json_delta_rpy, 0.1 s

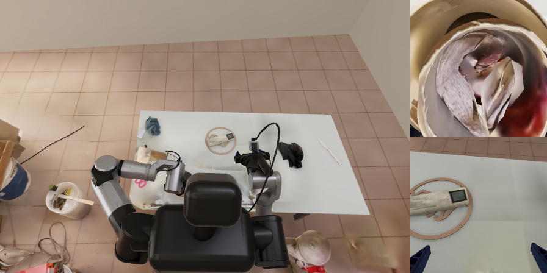R 445 -229 155, 81 10 -58, 13 -99 1, 103. L 260 111 73, 15 0 -99, 2 -100 1, 80. Camera -109 4 1286, 49 -1 -87, 1 -100 2

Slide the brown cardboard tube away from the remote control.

{"left": {"position": {"x": 13.8, "y": 0.2, "z": -0.5}, "rotation": {"roll": 0.0, "pitch": -1.9, "yaw": 0.3}, "grip": 0.77}}
